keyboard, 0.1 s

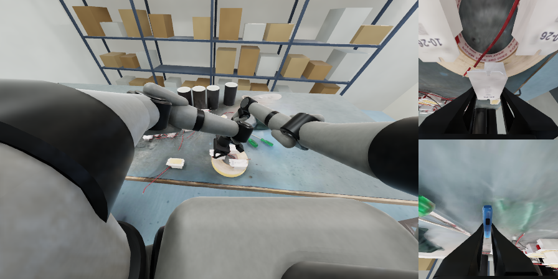R 156 525 575, 1 96 29, -100 2 -4, 13. L 37 486 367, -34 94 -1, -2 -2 -100, 42. Base. Camera 547, 0 72 69, 100 -1 0

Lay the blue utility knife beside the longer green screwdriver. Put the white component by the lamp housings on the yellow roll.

R> d1 f2 w1 x13 L> d1 f3 x42
